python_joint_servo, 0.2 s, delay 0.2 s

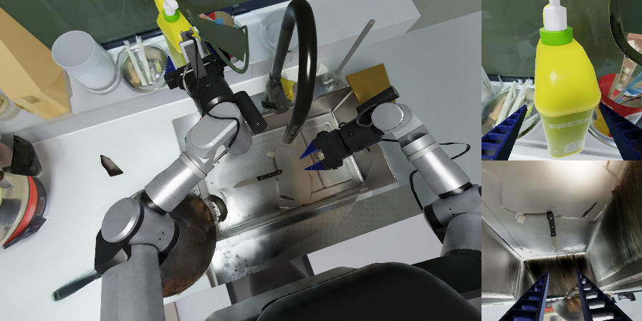R joints -19 -53 12 -85 -94 83 7, 306 -235 173, -5 59 -80, -100 2 7, 39. L joints -72 17 -55 -72 -14 74 9, 653 22 404, 97 12 -21, 13 -99 0, 102. Camera 217 22 937, 21 -7 -97, -32 -95 0
right.servo_j([-0.323, -0.926, 0.211, -1.488, -1.635, 1.441, 0.115])
right.gripper.move(0.039)
left.servo_j([-1.261, 0.304, -0.956, -1.260, -0.250, 1.283, 0.149])
left.gripper.move(0.102)

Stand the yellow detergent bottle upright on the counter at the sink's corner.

right.gripper.move(0.040)
left.servo_j([-1.309, 0.263, -0.943, -1.110, -0.246, 1.219, 0.133])
left.gripper.move(0.103)
